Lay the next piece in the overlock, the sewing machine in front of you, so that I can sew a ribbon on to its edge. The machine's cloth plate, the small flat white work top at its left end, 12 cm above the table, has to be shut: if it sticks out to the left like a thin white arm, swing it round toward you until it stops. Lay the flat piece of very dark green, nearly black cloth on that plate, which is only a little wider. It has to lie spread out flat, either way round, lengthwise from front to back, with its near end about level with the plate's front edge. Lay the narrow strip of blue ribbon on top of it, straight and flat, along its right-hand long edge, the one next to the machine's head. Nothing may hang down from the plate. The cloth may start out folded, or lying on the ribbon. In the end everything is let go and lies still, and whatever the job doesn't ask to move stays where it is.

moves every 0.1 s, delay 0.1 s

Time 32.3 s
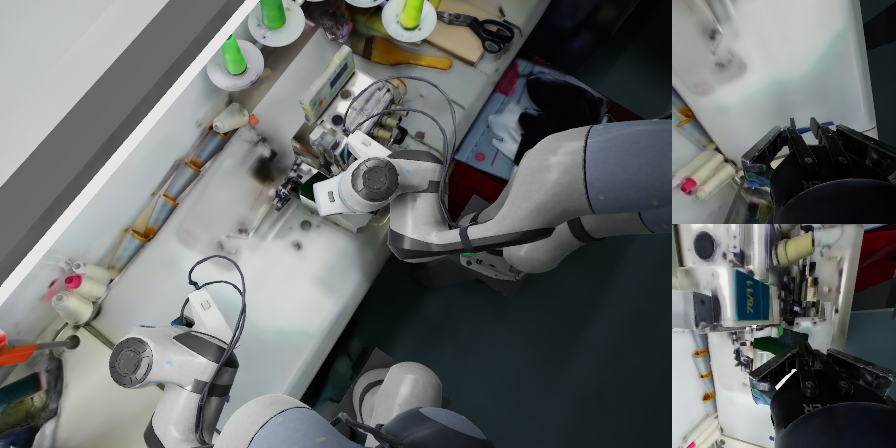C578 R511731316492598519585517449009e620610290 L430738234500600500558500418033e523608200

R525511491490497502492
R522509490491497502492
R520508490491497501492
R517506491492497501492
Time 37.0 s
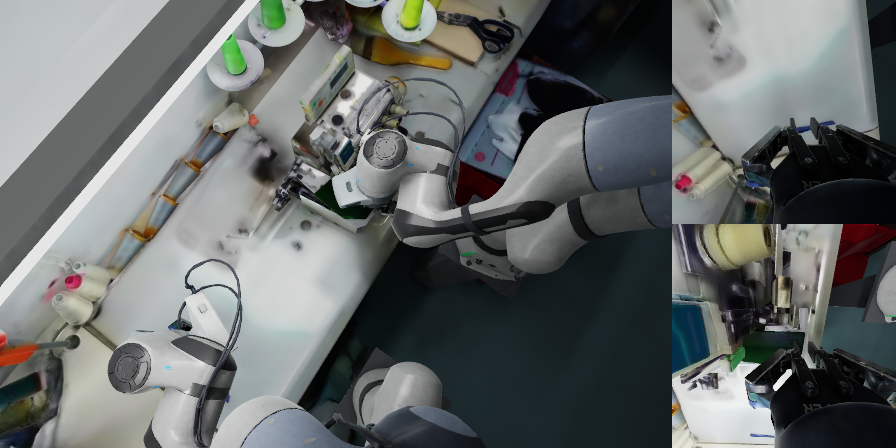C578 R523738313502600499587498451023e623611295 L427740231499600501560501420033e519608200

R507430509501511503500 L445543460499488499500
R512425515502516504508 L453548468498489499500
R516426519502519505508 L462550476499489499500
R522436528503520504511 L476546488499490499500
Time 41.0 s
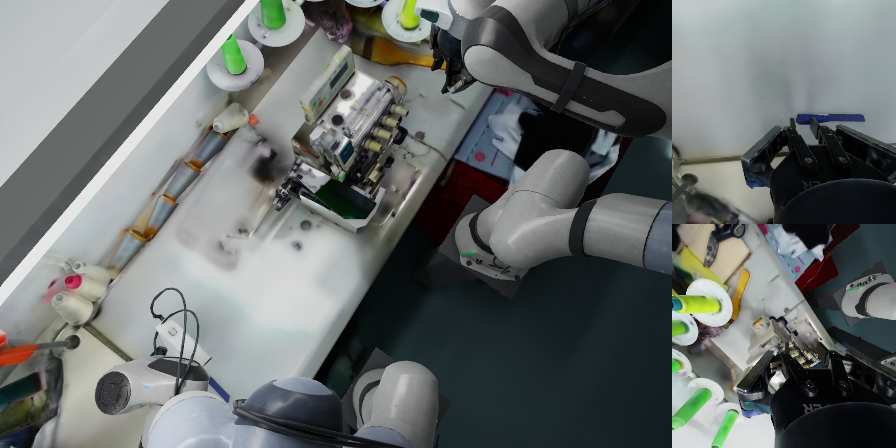C578 R556688368500600501535501406052e639619280 L410768217501600500577499436033e489620205

L494518499
L495517499
L495515500
L495512500
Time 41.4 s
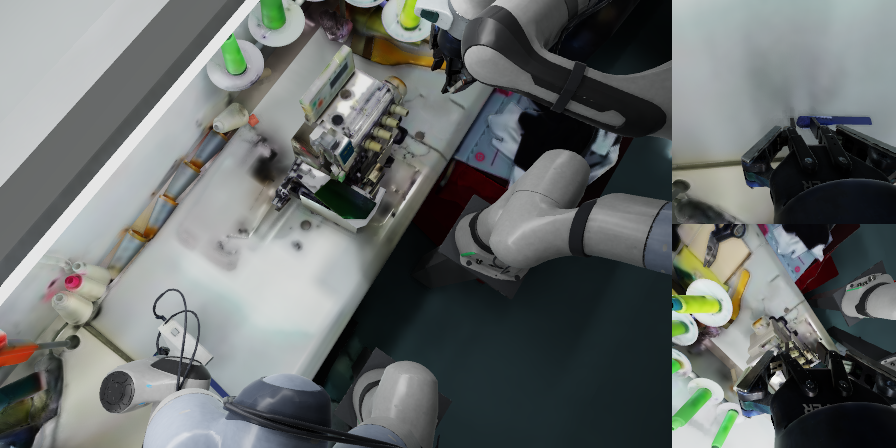C578 R556688368500600501535501406052e639619280 L410772217501600500578499437033e486621206

L496509500
L497511500
L497511500500501502467
L497512500500501502467
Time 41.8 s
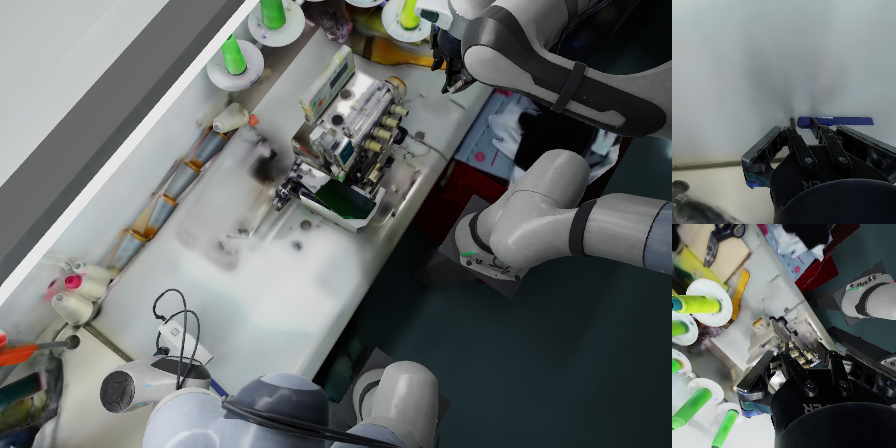C578 R556688368500600501535501406052e639619280 L409773217501600500578499437032e485622206

L497512500500501501470
L500510499500501501486e491506502
L500510499500501501491
L500509499500501501491
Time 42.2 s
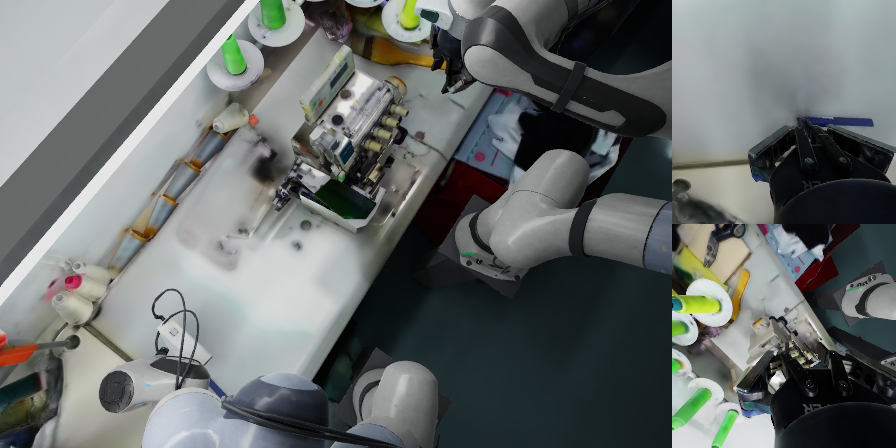C578 R556688368500600501535501406052e639619280 L409773217501600500578499437010e485622206

L500509499500501501491
L500509499
L500510499
L500509499
L500510499
L500510499
L500510499
L500510499
L500509499
L500500500500500500491
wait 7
L502494498
L504488497
L509472493
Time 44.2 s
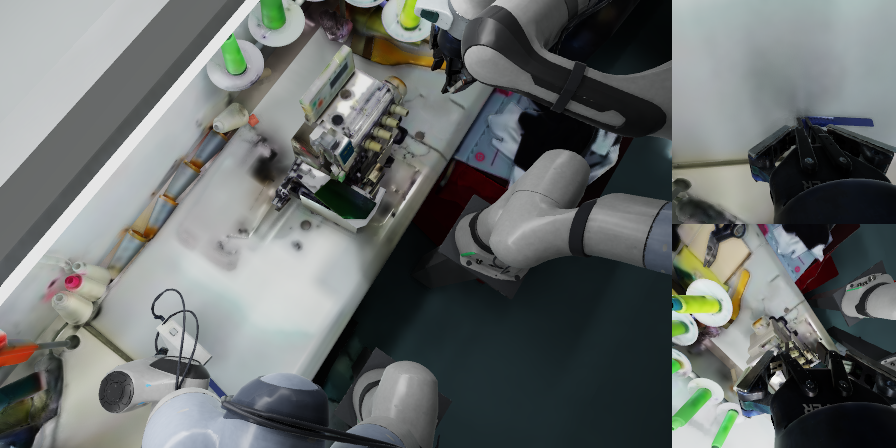C578 R556688368500600501535501406052e639619280 L408773217501600500578499437010e486622206

L514456488500501501491
L520438488499505501491
L527426488499510502491
L535420495497522503491
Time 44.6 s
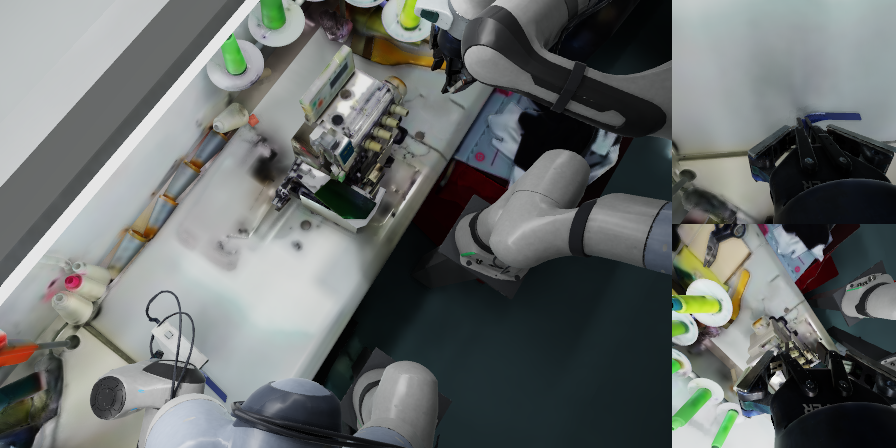C578 R556688368500600501535501406052e639619280 L409765216501600500577499437010e491618204

L541418500495532504491
L544422509494538505491
L546426516494541505491
L547436524494542506491
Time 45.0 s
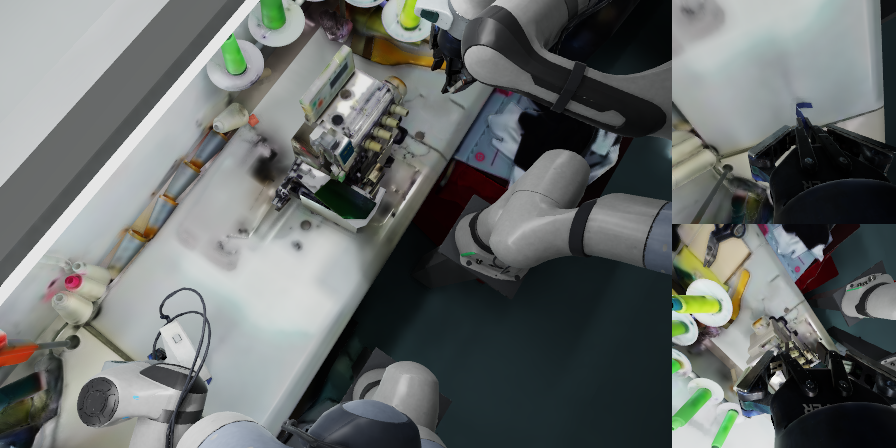C578 R556688368500600501535501406052e639619280 L416743218499600497556498417010e511610200

L547444529494543506491
L547455537493543506491
L546462543493543506491
L545468547492543506491
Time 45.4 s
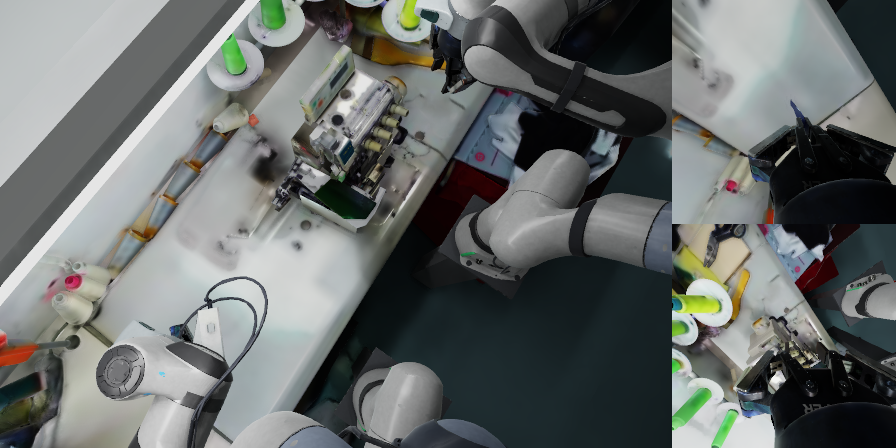C578 R556688368500600501535501406052e639619280 L427728230493600495516496401010e530608197

L544472549492543507491
L543473549492542507491
L542473549493542507491
L540473548493542507491
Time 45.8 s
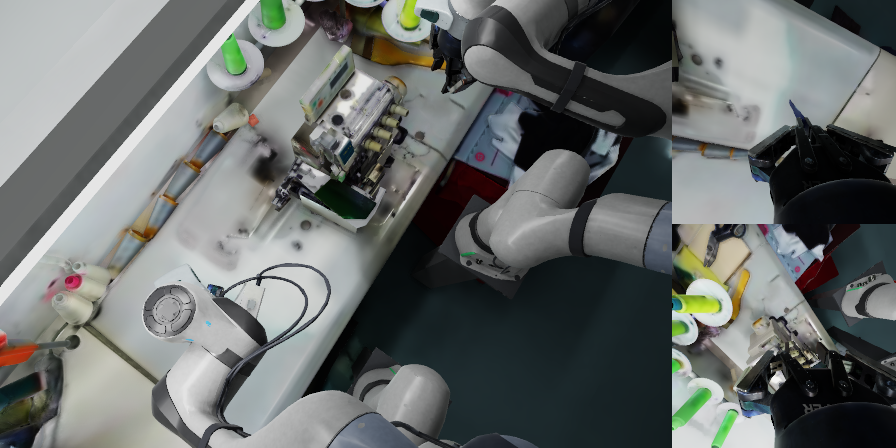C578 R556688368500600501535501406052e639619280 L439721249487599495474491404010e539608194

L539472547493543507491
L537472547493543507491
L536471548493542507491
L534469550493542508491
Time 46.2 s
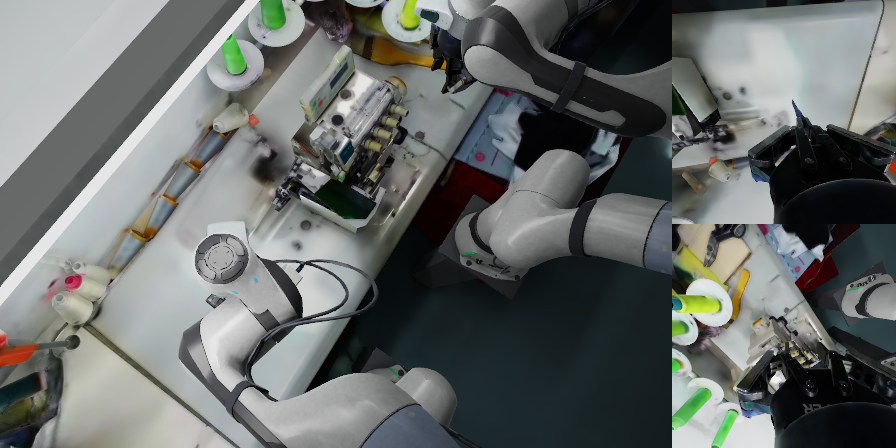C578 R556688368500600501535501406052e639619280 L452716267481598497436486424010e543609191

L532468551493542508491
L531468552493542508491
L530470553493542507491
L529474555492542507491
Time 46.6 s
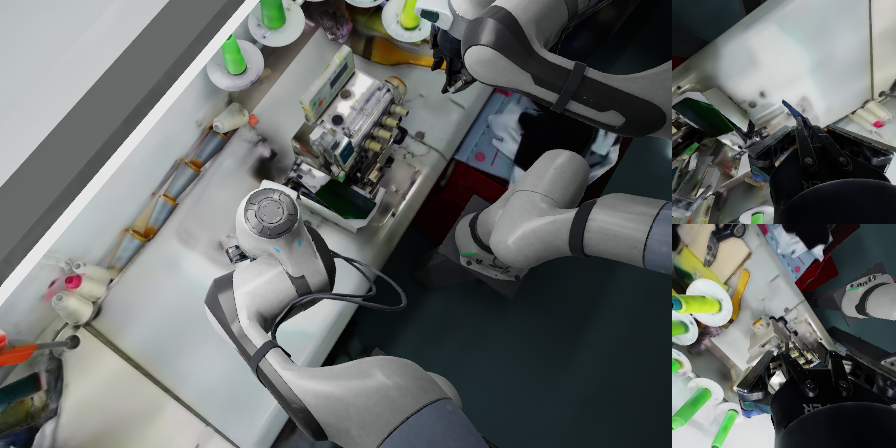C578 R556688368500600501535501406052e639619280 L463708285476597502411479459010e543609190

L528479557492542507491
L527486561492541507491
L527491564492541506491
L526496566492541506491
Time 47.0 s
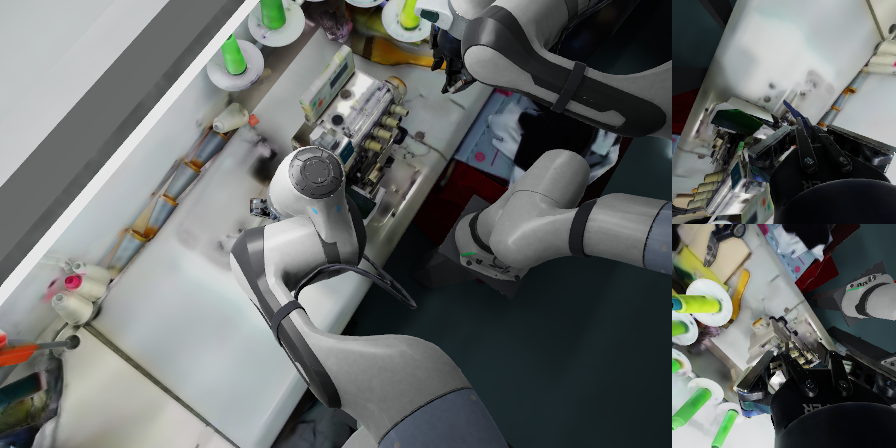C578 R556688368500600501535501406052e639619280 L475702301473596508404473500010e540608192

L525498567493541506491
L520500561494536506491
L516500555496532506491
L509499541497523505491
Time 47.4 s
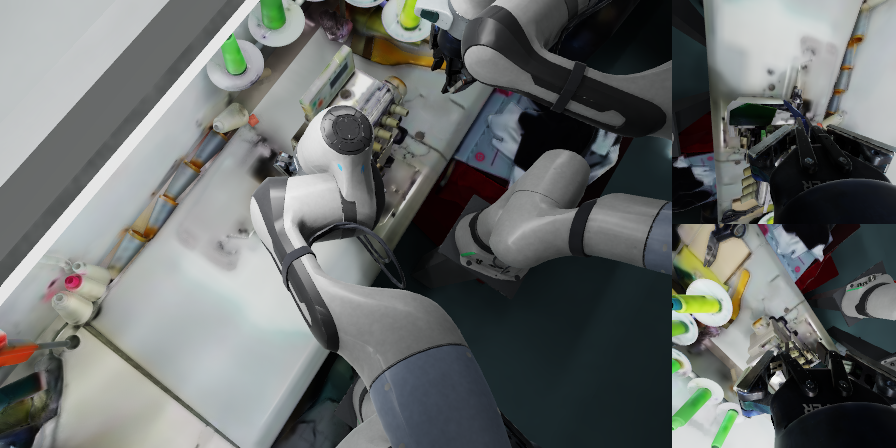C578 R556688368500600501535501406052e639619280 L484703319475596513412472539010e535608201

L504497530498517504491
L498495518499511504491
L495494511500507504491
L495494506500504504491
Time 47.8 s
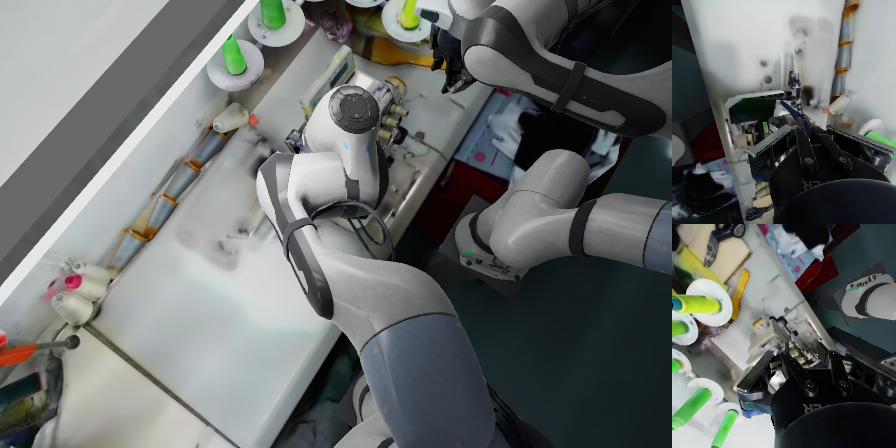C578 R556688368500600501535501406052e639619280 L487704327476596514420472553010e531608207

L495494504500503504491
L495494504500503504491
L495494504500503504491
L496495504500502503491
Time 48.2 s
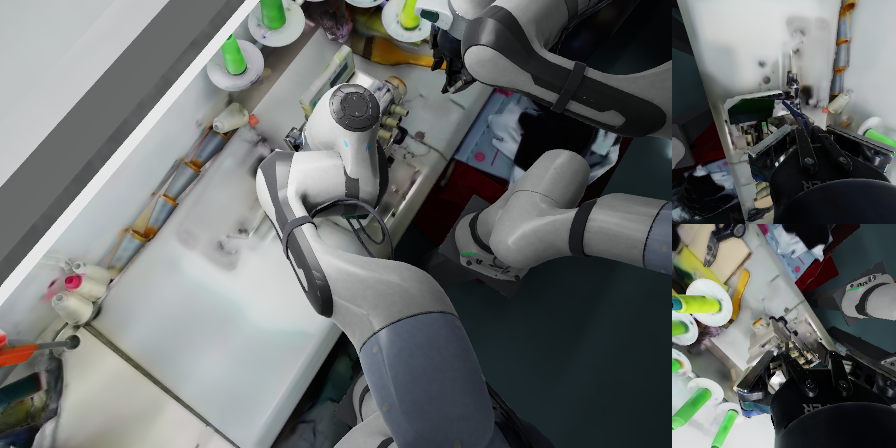C578 R556688368500600501535501406052e639619280 L487703328475596515421471554009e531608207

L498497502
L499499501
hold
hold
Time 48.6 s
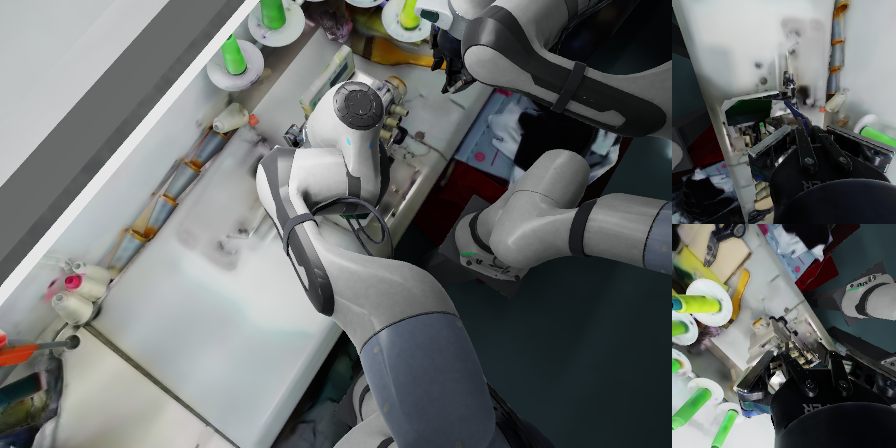C578 R556688368500600501535501406052e639619280 L486702328473595515422469555009e531608207

hold
hold
hold
hold
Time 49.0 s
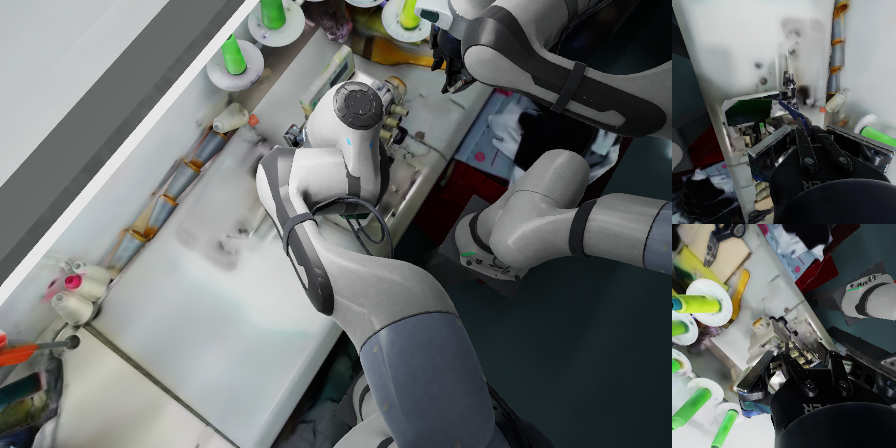C578 R556688368500600501535501406052e639619280 L486702328473595515423470555009e531608207

hold
hold
hold
hold
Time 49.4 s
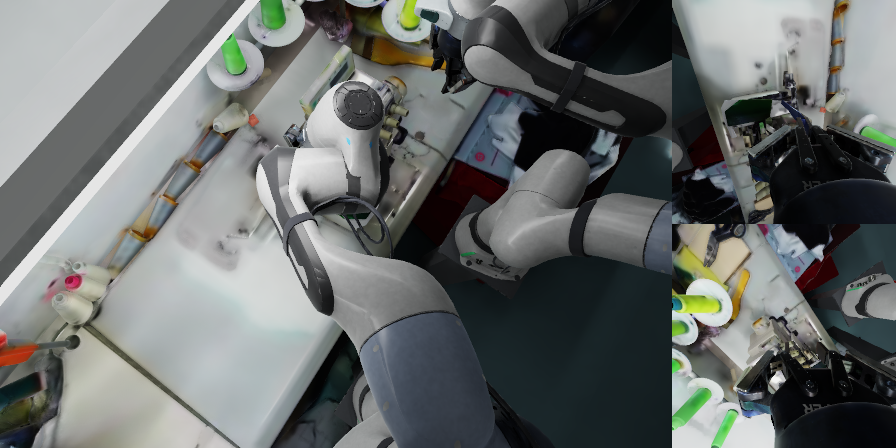C578 R556688368500600501535501406052e639619280 L486702329473595515423470555009e531608207

L504504498
L509507496
L518514491
L526521487
